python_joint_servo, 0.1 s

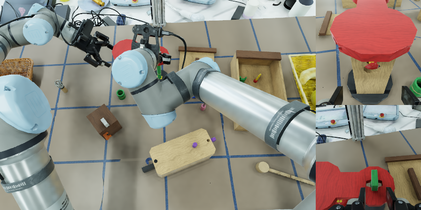R joints 122 -63 94 -157 -120 34, 637 21 237, 69 -15 -71, -22 -98 0, 34. L joints -78 -136 -66 -94 46 126, 725 206 116, -17 -75 -65, -98 22 0, 84. Camera 174 -3 817, 41 3 -91, -3 -100 -4
right.servo_j([2.124, -1.102, 1.633, -2.748, -2.100, 0.587])
right.gripper.move(0.034)
left.servo_j([-1.360, -2.374, -1.151, -1.646, 0.805, 2.193])
left.gripper.move(0.084)

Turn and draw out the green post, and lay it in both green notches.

right.servo_j([2.122, -1.100, 1.630, -2.749, -2.097, 0.584])
